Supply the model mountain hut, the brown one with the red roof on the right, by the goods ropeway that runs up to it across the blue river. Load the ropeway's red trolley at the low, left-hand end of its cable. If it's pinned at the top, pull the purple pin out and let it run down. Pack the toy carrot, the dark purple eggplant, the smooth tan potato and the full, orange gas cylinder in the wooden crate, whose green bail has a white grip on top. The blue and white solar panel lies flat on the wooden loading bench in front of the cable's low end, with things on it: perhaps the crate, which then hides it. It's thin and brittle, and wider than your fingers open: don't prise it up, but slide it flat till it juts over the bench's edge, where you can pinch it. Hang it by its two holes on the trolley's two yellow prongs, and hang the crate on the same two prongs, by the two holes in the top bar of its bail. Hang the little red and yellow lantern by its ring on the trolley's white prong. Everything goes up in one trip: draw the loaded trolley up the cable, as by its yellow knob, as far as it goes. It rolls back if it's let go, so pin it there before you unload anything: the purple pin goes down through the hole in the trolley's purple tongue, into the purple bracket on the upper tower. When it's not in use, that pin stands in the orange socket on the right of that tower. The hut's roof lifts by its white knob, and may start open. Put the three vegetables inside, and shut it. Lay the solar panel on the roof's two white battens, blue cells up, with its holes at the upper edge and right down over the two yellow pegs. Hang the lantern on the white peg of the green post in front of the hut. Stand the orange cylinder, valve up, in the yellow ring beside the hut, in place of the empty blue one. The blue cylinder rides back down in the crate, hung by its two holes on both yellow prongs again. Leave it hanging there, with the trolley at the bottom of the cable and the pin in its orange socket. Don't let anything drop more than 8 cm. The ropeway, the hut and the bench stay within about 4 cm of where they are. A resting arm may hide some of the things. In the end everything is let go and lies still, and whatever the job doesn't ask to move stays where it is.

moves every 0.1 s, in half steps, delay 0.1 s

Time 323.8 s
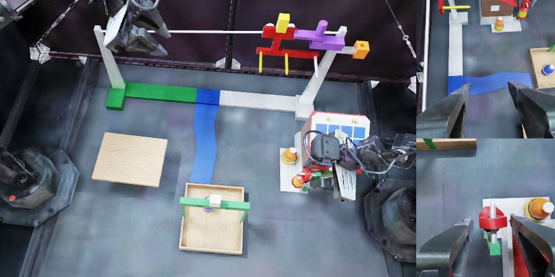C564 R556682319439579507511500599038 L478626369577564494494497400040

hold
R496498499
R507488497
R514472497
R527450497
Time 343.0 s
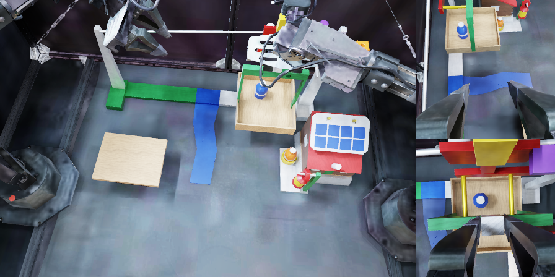C564 R541643372506584555599500489021 L478626369577564494494497400040

R497502522
R496502527
R498502528
R498502528
R497504529
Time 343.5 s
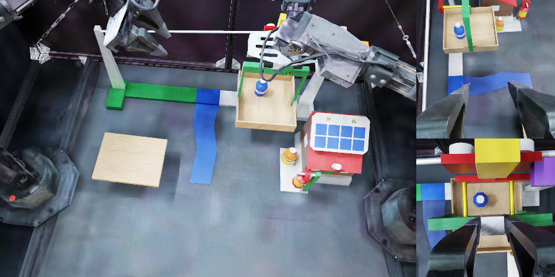C564 R541643374506584554599500489021 L478626369577564494494497400040

R498504530
R499502529
R499502529
R498502528
R497504525
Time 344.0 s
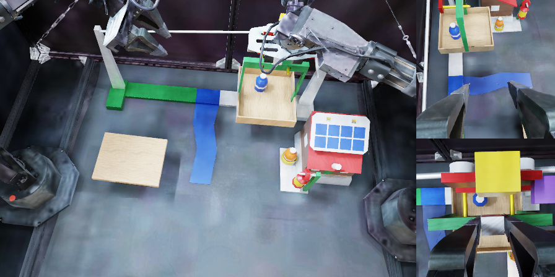C564 R542643378506584554599500489021 L478626369577564494494497400040

R496504519
R497502515
R497502515
R496502512
R496502512
R496502512
R498502513
R498502513
R496502512
R496502512
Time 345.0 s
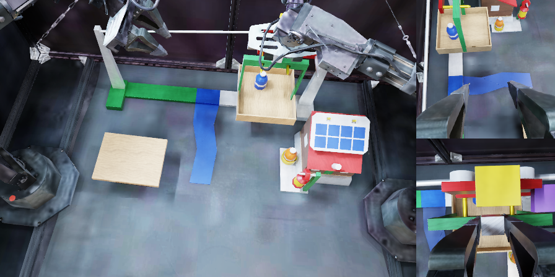C564 R542643379506584554599500489021 L478626369577564494494497400040

R498502510
R499502509
R497502508
R499502509500502500517 L517494507501500498500
R499502509500502500517 L532492510501502496500
R498488499500502500514 L564482520501502491500
R496478485 L587476526499504487500
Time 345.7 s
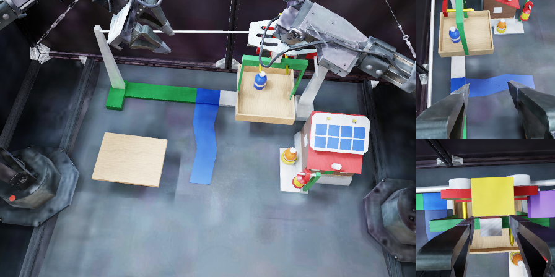C564 R542642380505583555599501488036 L481625371578563494494498400040

R496458471 L613466534496502481500
R496442456 L629460538495498475500
R513436450515498496500 L636458543495498472500
R533434450531500494500 L638454540498498472500
R550442452548502490500 L620466530499500477500
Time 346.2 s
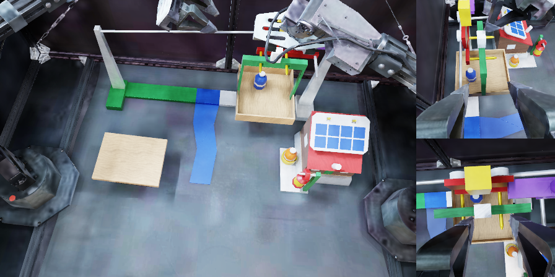C564 R544631375508580559599501486037 L505620380586551494494497400040

R558454458559502485500 L607476518501500481500
R557462464565498484500 L579488506501502488500
R554464467565494487500 L557494495502502494500
R548476480552490492500 L530492492
R539486493539488496500 L514488490
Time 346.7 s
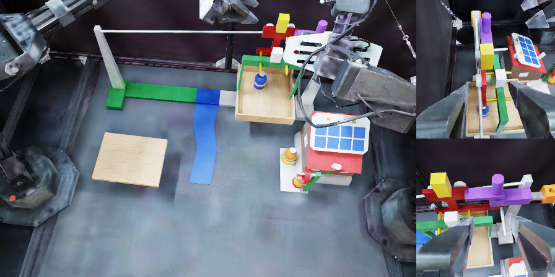C564 R557618366512547587599501486037 L523620385590543493494497400040

R525504513522492496500 L505486493
R511518522509496494500 L503484495
R501522520502498494500 L503484492
R499518512 L502486494
R498516503 L502486494
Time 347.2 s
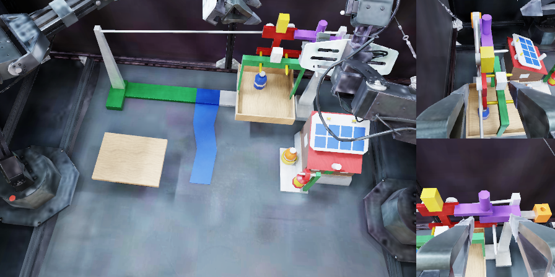C564 R562616368508535593599503490037 L524620385590543494494497400040

R496516499 L503486492
R497516501 L502486494
R496516499 L503486492
R496514499 L503486492
R496514499 L502488494
R496514499 L502490494
R496514499 L502490494
R496514499 L502490494
R496514499 L502490494
R496512499 L502492494
R497510501 L501492496
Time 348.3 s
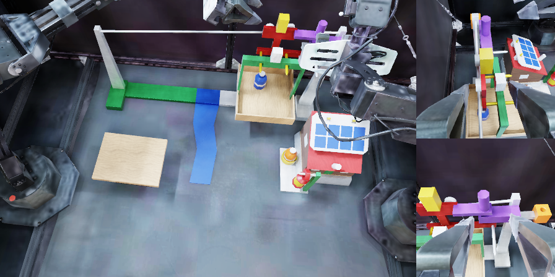C564 R562617368508535593599502490037 L525620385590543493494497400040

R497504501 L499492497
L498492499
L498492499
L498492499
L498492499
L498492499
L498492499
L498494499
L498496499
L498496499
L498496499
R499506512 L513500499499498497500
R496514524 L526504498
R495520538500500500494 L541510497
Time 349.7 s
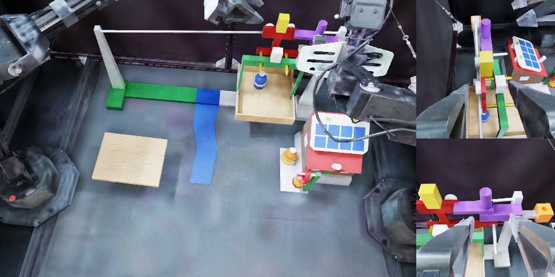C564 R561619369508535593600501491037 L526619384591542494495498400040

R501526547500502500494 L549524495499498502500
R505526549 L551532496
R506526548 L549534500
R508524542 L542532502
R508520537 L536528501
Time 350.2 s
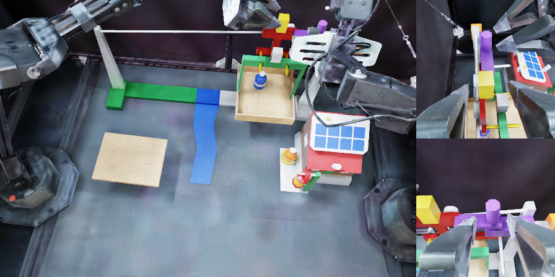C564 R560623378508535593600502491032 L535621383591541495496498400040

R507514522 L522522503
R506508512 L512516504
R505506503 L505512503
R505504503 L502512504
R503504502 L502512504
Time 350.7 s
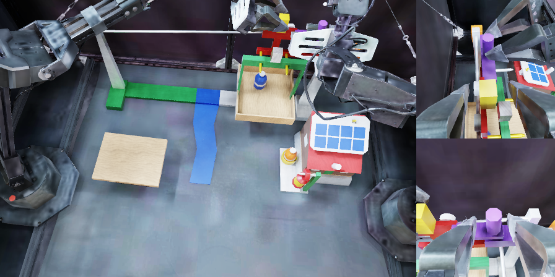C564 R561624382508535593600502491032 L538623383591541495496498400040

R505504503 L502514504
R504504501 L502512504
R504504501 L502512504
R504502501 L502512504
R504502501 L502512504
R503502502 L502512504
R503502502 L501510503
R503502502 L501506503
R504502501 L501504503
R504502501 L500504500
R504502501
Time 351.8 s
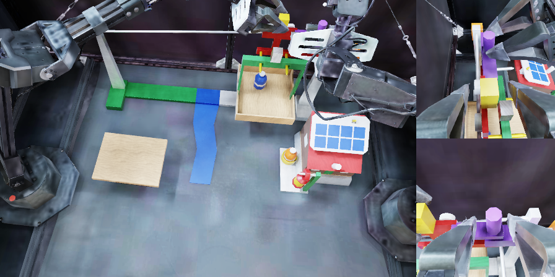C564 R561625382508535593600502491032 L539624383591542495496498400040

R504502501
R504502501
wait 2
R502502501500500500494 L500502500500500500494
R500500500500500500494 L500502500500500500494
R500500500500500500488 L500502500500500500488
R500498500500500500488 L500502500500500500488
R500500500500500500488 L500502500499500502488
